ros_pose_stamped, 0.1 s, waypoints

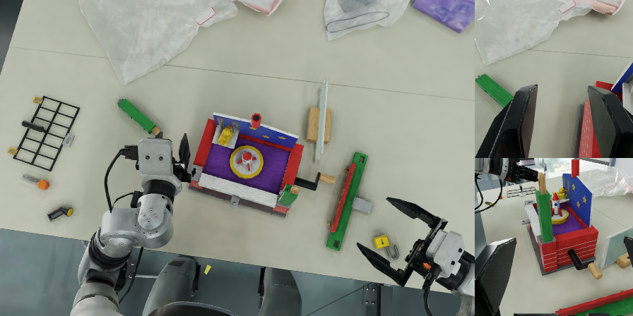R 233 -220 193, 44 89 -13, 90 -44 -1, 82. L 326 131 146, 91 8 -40, 10 -99 4, 37. Camera 141 -16 837, 24 4 -97, 17 -98 0
right_pose: {position: {x: 0.2326, y: -0.2204, z: 0.1926}, orientation: {x: -0.640, y: -0.395, z: -0.558, w: 0.352}}
right_gripper: {position: 0.0817}
left_pose: {position: {x: 0.3260, y: 0.1312, z: 0.1459}, orientation: {x: -0.834, y: -0.054, z: -0.549, w: 0.010}}
left_gripper: {position: 0.0369}

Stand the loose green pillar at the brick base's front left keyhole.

right_pose: {position: {x: 0.2329, y: -0.2206, z: 0.1923}, orientation: {x: -0.640, y: -0.395, z: -0.557, w: 0.353}}
right_gripper: {position: 0.0825}
left_pose: {position: {x: 0.3322, y: 0.1533, z: 0.1424}, orientation: {x: -0.841, y: -0.098, z: -0.531, w: 0.034}}
left_gripper: {position: 0.0362}
